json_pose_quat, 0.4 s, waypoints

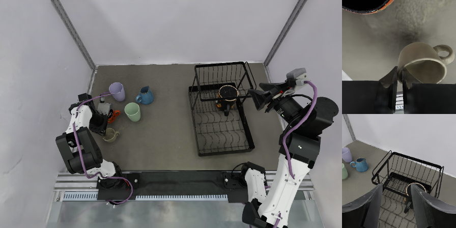R 227 -256 438, 87 49 1, 49 -87 1, 43. L 231 396 69, 14 -7 -99, -25 -97 4, 5. Camera -154 20 962, 48 3 -88, 0 -100 -3
{"right": {"position": [0.227, -0.256, 0.438], "rotation": [0.175, -0.679, -0.184, -0.688], "gripper": 0.043}, "left": {"position": [0.231, 0.396, 0.069], "rotation": [0.028, 0.989, -0.125, 0.076], "gripper": 0.005}}

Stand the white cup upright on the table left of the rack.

{"right": {"gripper": 0.044}, "left": {"position": [0.229, 0.395, 0.051], "rotation": [0.032, 0.988, -0.129, 0.081], "gripper": 0.000}}
